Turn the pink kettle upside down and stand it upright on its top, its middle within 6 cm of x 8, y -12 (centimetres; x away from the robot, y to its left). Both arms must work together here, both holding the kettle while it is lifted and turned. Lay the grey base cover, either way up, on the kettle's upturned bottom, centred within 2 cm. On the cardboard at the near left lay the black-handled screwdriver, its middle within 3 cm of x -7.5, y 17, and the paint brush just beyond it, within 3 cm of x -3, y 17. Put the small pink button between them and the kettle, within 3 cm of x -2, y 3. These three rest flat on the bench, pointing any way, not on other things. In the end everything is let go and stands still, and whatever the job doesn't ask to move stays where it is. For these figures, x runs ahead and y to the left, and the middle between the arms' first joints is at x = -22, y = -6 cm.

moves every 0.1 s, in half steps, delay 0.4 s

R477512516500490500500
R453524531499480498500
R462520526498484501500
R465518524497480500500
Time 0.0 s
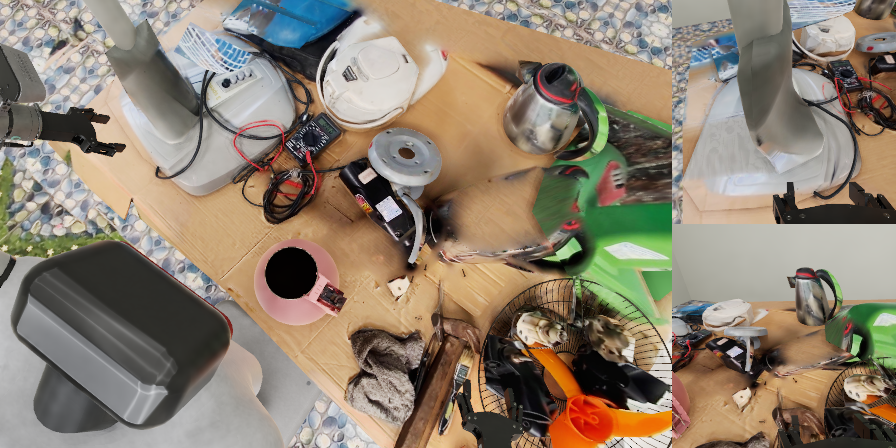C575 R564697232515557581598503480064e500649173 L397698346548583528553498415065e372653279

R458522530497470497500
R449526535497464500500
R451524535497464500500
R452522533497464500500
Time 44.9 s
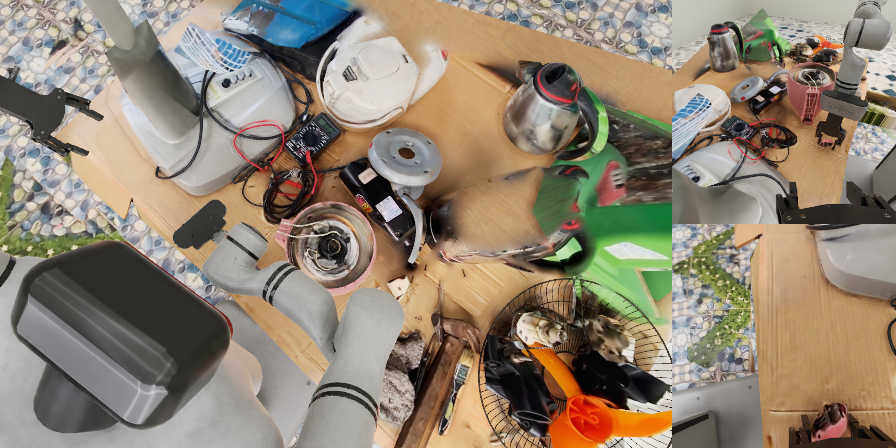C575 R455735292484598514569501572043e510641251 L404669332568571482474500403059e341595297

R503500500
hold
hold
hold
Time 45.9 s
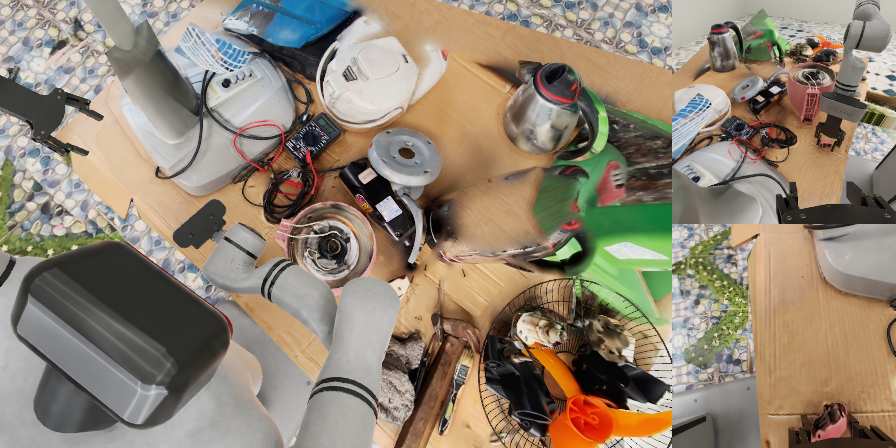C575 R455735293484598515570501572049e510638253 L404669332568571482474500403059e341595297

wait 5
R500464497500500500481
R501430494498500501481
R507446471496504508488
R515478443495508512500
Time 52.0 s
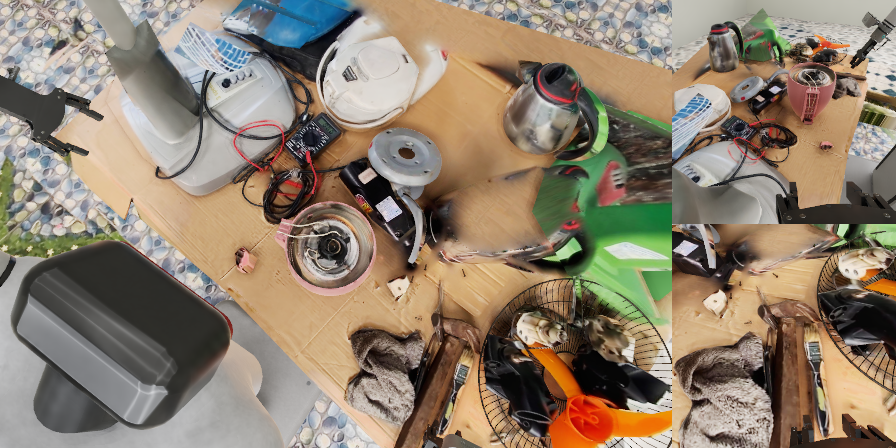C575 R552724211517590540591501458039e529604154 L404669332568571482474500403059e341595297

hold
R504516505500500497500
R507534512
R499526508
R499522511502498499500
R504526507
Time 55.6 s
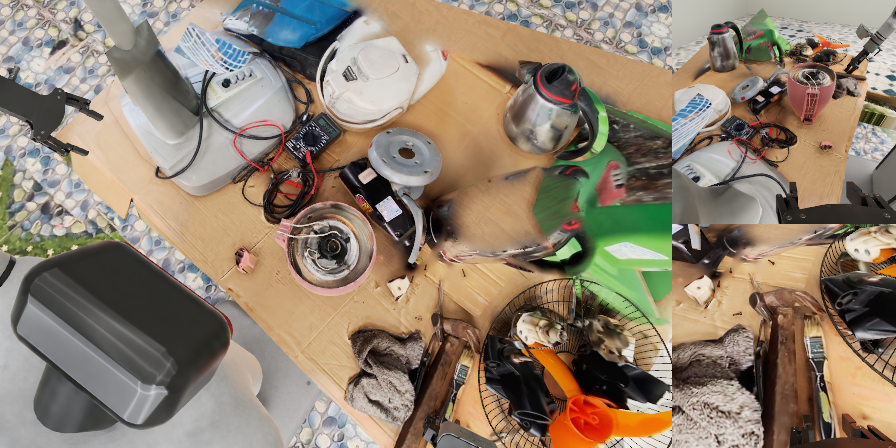C575 R555736214519590540591499459039e530616158 L404669332568571482474500403059e341595297

R497504497
R497504497
R497504497
R497504497
R497504497
R497504497
R497504497
R502500496498500501492
R505496493498500501492
R508500494498500501495
R506506498
R505504503
R501500504
hold
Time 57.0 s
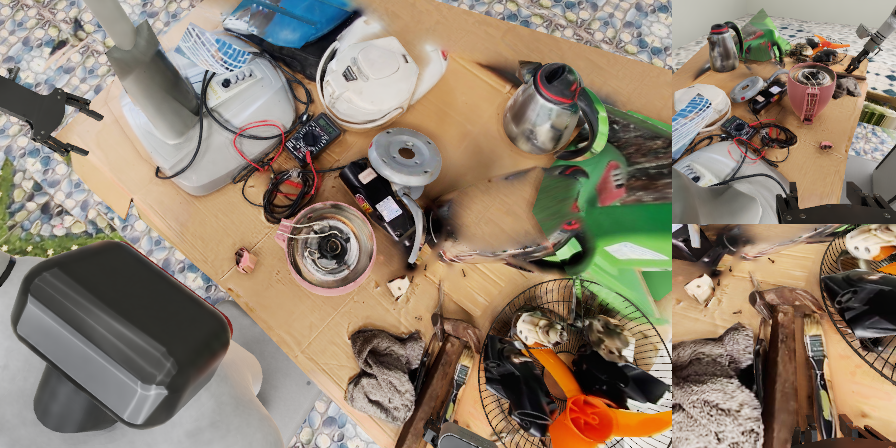C575 R555736213518590540591500459032e531615158 L404669332568571482474500403059e341595297

hold
hold
R498500501500500500469
R500500500500500500469
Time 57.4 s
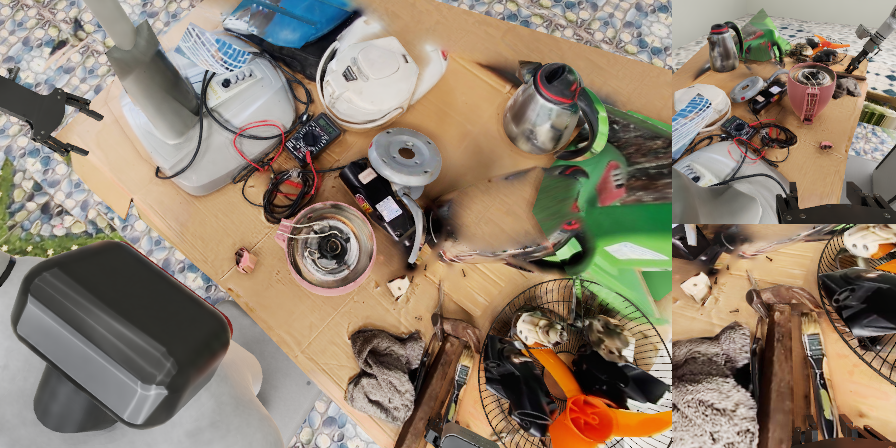C575 R556737213518590540591500459031e532615159 L404669332568571482474500403059e341595297

R500500500500498500474
R500500500500498500474
R503500500500500500474
hold
hold
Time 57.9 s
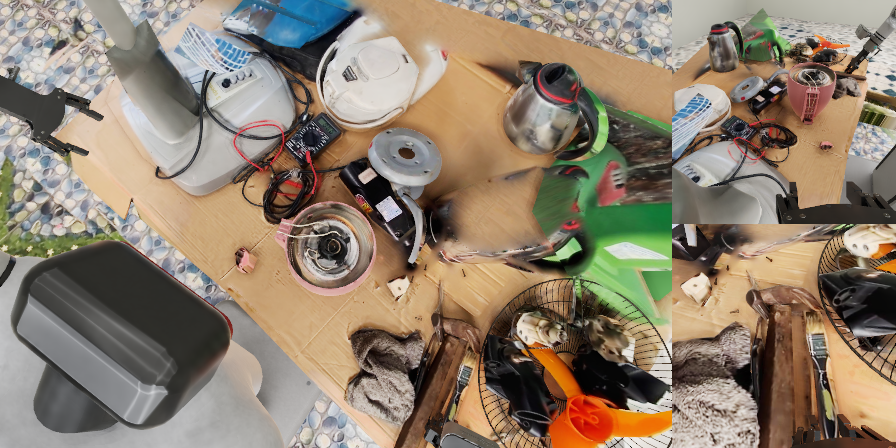C575 R556737214518590540591500459027e532615159 L404669332568571482474500403059e341595297

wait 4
R498494494500498500490
R495490488500496500490
R490472482500490500490
R486456477500484500490
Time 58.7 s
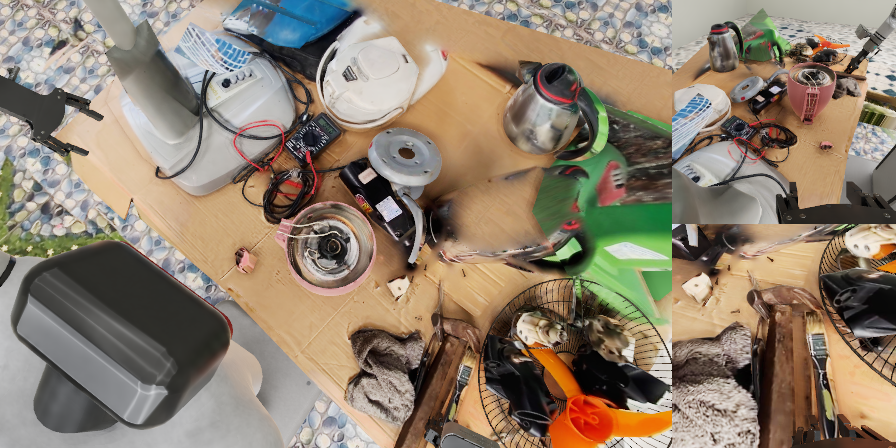C575 R556737214517590540591500460026e533614159 L404669332568571482474500403059e341595297

R477438488499486498490
R466424503497490500490
R435430515494486505490
R419442521491480508490
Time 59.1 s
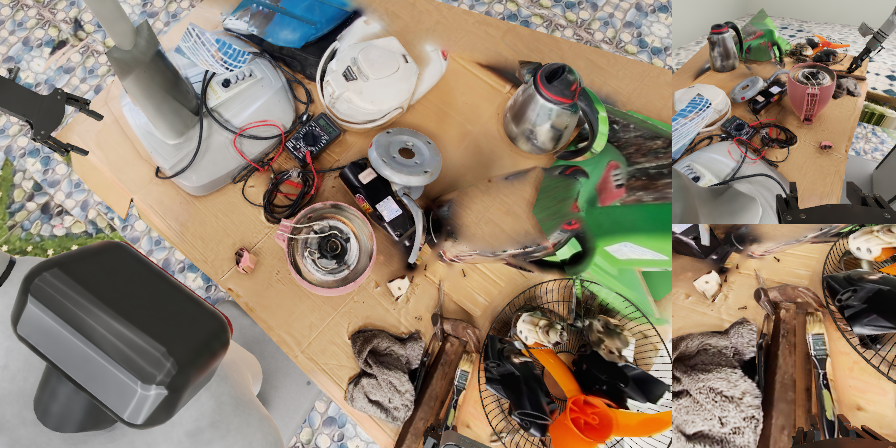C575 R554733211515590541593501464026e534609159 L404669332568571482474500403059e341595297

R421464527492478509490
R431482524492478509490
R435488528494476508490
R461492522498484504490
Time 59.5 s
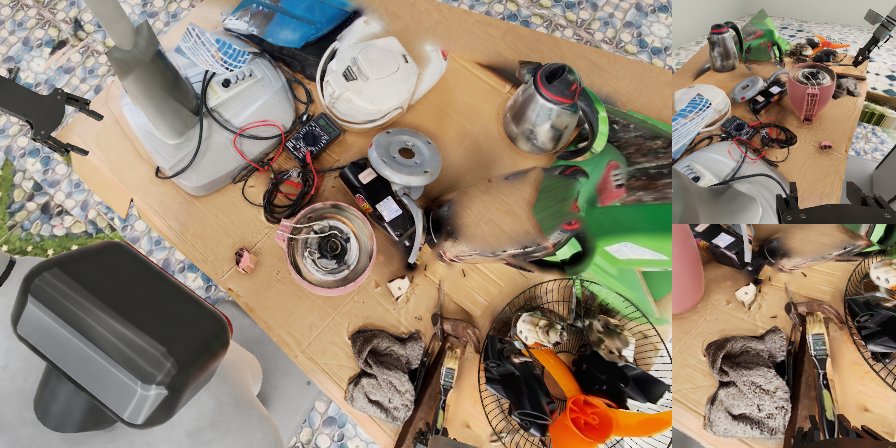C575 R544719213509591540597502474026e532598156 L404669332568571482474500403059e341595297

R459500519498484507490
R441504523496478511490
R438500531496478511490e516530516
R438504531499478511490e513538515
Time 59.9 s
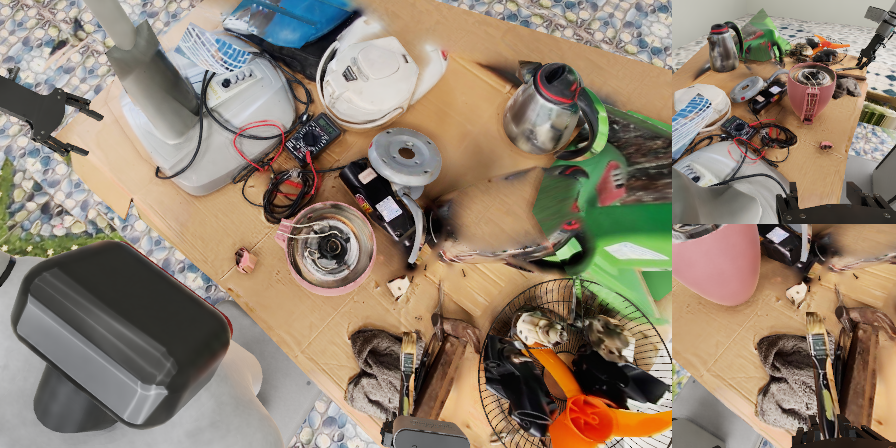C575 R531715219498593536599507488026e534596157 L404669332568571482474500403059e341595297

R430508532499478514490
R438508531497478513490
R439508536502476512490
R434512537502476512490
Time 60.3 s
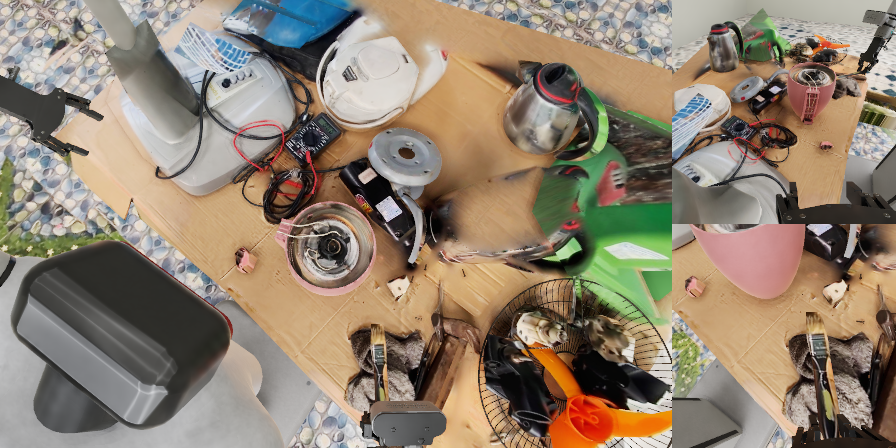C575 R520716223487594532599513503026e538600161 L404669332568571482474500403059e341595297

R437512534500478513490
R437510540502476512490
R439510543503476510490e503562541
R435508547503476510490e499564543
